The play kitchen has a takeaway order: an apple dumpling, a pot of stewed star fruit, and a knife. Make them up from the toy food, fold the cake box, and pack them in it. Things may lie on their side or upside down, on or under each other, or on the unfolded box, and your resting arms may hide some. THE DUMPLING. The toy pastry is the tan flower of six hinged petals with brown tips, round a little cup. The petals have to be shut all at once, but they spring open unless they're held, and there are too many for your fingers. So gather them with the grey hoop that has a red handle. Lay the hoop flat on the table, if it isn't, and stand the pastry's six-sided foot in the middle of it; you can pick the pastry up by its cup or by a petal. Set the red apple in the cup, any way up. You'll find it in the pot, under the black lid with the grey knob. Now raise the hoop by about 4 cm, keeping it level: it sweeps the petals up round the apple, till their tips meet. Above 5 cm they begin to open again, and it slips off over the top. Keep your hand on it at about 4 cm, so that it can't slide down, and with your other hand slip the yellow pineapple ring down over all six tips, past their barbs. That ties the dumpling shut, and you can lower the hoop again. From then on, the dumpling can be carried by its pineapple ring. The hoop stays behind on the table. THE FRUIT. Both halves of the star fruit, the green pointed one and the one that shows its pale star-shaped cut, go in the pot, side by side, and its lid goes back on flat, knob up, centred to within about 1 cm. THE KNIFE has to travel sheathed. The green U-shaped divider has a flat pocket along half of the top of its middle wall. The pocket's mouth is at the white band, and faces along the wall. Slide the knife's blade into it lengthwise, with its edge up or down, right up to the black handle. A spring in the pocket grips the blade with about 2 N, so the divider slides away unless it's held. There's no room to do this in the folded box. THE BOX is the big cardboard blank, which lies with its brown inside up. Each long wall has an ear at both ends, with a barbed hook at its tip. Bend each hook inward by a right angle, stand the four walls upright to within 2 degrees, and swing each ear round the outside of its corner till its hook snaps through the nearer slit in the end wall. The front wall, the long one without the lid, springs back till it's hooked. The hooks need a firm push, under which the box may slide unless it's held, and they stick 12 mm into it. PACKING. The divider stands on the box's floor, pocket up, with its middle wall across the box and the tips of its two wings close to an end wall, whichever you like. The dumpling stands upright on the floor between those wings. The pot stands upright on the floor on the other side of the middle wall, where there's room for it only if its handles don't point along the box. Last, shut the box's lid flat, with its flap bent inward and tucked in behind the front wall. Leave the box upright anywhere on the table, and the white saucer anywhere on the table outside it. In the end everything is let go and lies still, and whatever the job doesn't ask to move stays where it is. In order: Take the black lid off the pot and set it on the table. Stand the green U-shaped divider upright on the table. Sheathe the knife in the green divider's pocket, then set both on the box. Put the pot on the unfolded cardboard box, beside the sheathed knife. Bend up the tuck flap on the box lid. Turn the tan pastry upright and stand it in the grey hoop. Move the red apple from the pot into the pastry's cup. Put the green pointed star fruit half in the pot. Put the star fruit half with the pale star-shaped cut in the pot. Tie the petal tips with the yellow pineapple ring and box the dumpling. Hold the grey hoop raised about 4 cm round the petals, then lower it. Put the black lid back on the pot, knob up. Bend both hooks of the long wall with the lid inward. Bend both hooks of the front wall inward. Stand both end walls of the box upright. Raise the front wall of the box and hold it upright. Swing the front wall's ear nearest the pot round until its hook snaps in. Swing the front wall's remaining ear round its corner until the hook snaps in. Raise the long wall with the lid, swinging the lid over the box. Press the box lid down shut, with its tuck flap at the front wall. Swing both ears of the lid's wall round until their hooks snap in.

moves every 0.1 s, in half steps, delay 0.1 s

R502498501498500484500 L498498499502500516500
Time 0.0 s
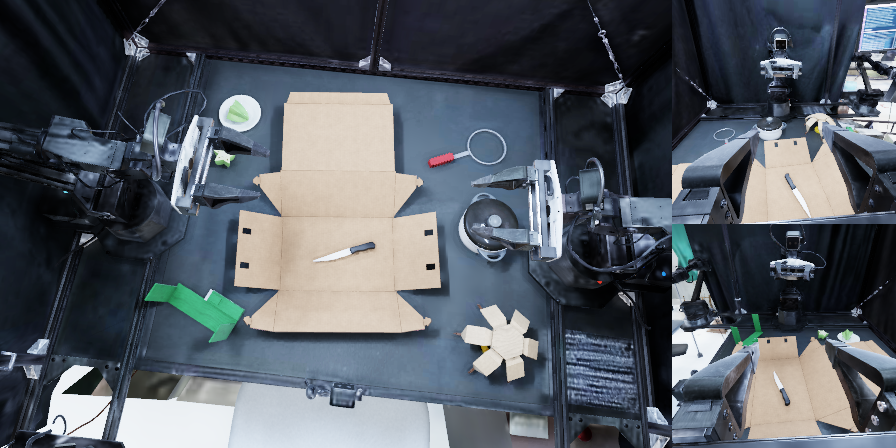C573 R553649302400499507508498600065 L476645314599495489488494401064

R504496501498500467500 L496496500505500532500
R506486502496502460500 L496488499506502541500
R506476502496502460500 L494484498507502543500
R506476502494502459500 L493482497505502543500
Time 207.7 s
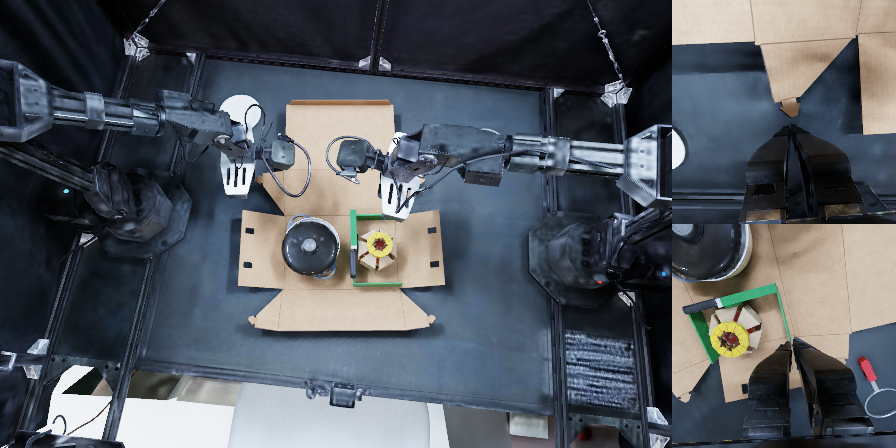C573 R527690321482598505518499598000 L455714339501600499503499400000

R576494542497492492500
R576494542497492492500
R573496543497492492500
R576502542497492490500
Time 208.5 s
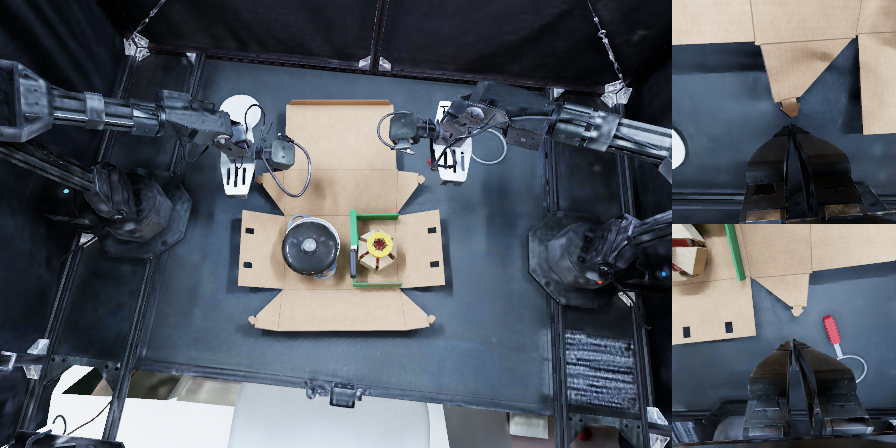C573 R552692336492600501506500600000 L455714339501600499503499400000

R514572503498492493500
R508556501498494493500
R505550498498496493500
R503548497498496495500
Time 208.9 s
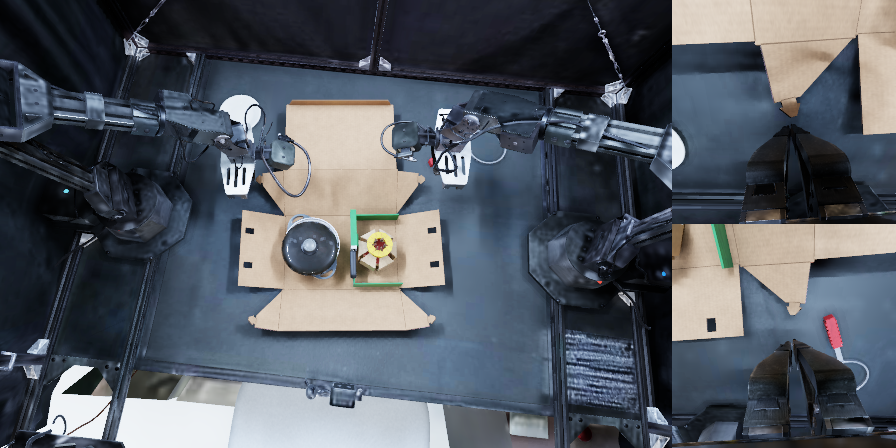C573 R554701338494600500502500600000 L455714339501600499503499400000

R505548498498496495500
R505542498
R503536497500498496500
R503530497
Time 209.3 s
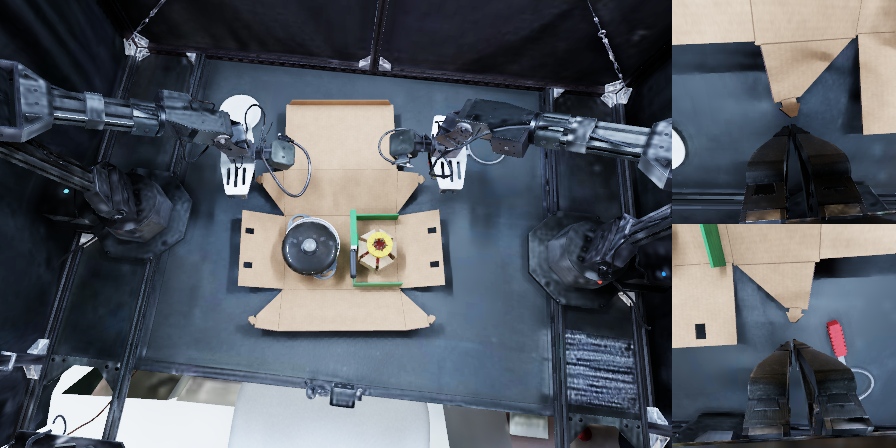C573 R555707338496600500501500600000 L455714339501600499503499400000

R502526494500496496500
R505526493498496495500
R503528493498496495500
R502526494
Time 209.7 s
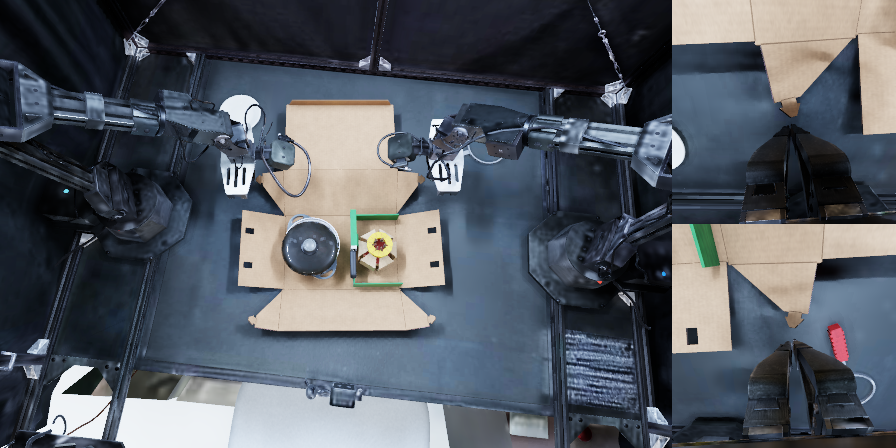C573 R555710338497600500500500600000 L455714339501600499503499400000

R503520493
R505514493
R505510493
R502510494
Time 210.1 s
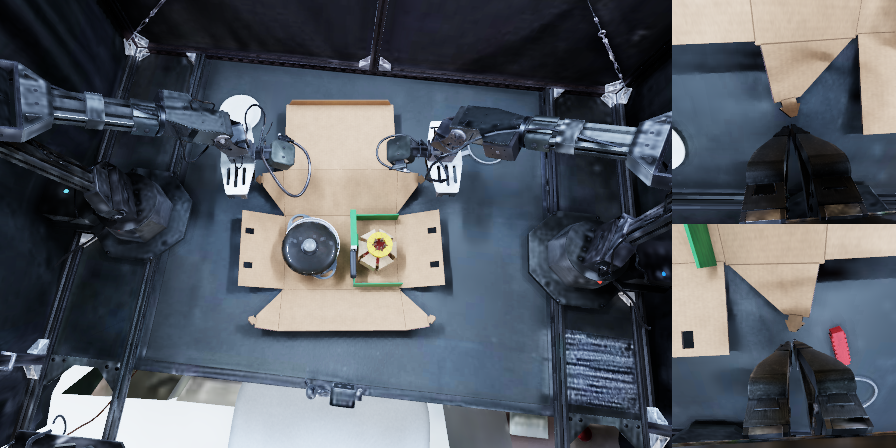C573 R555712338497600500500500600000 L455714339501600499503499400000

R503510493
R503508493
R502508494
R502508494
R503508493
R502508494
R502508494
R504508495
R504508495
R502508494
R503508493
R503508493
R503508493
R503508493
R502508494
R502506494
R503506497
R503504499
R501504496
R503504499
R503504499
R498506506 L509496504
R495510513 L519490505
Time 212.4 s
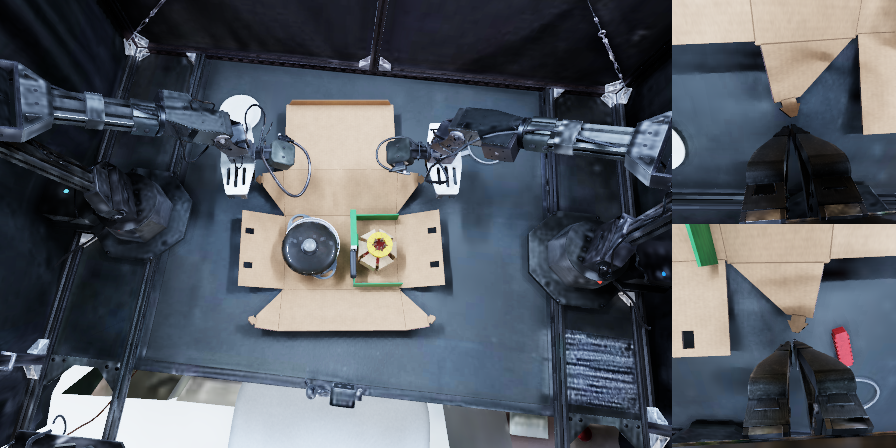C573 R555713338498600500499500600000 L455714339501600499503499400000

R487508512 L526488506
R478500513 L528492505
R474496511 L529492503
R474494507 L530494501
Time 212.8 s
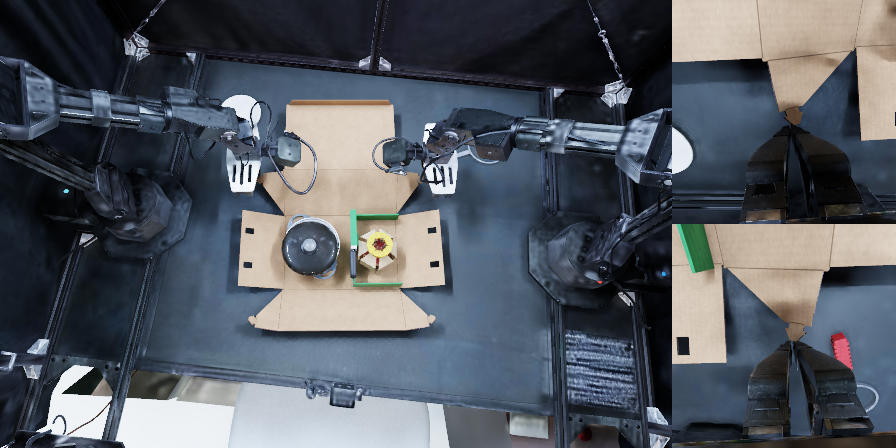C573 R553714339499600499498501600000 L459712340501600499503499400000

R473494504 L530494499
R471492504 L531494497
R476492501 L523496496
R485494501 L514498497
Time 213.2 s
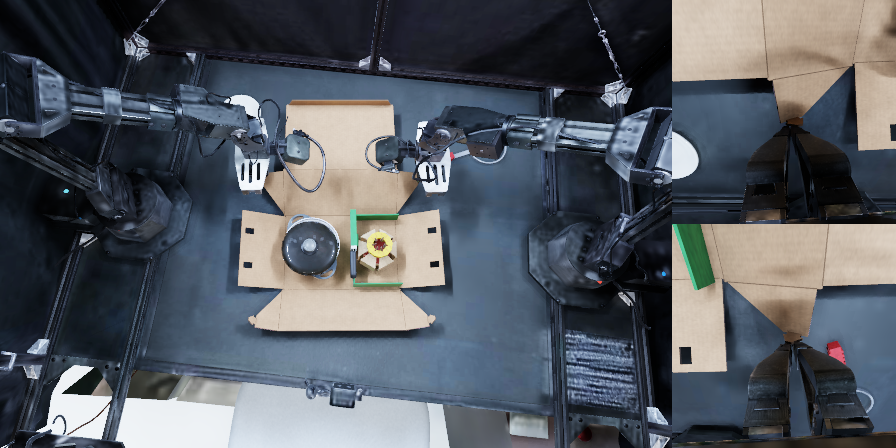C573 R550714339499600499498501600000 L462711340501600499504499400000

R490496503 L508498497
R491494501 L508498497
R491496501 L508498497
R492496503 L508498497
R501484503 L499488497
R510476502 L488478498
